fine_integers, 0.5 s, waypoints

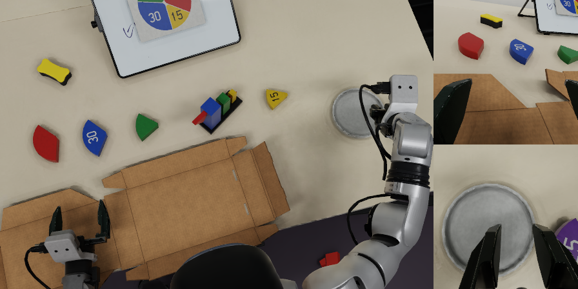R 316 -422 50, 61 -18 -77, -30 -95 -1, 29. L 280 225 55, 98 -16 -14, -14 -98 14, 82. Camera 63 10 929, 29 -8 -95, -27 -96 0
31619,-42171,4993,28388,-4467,10152,2882,28005,22534,5510,22303,-257,19217,8180

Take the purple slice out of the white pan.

30273,-44157,5152,28278,-4475,10104,2771,28007,22534,5516,22300,-255,19218,8180
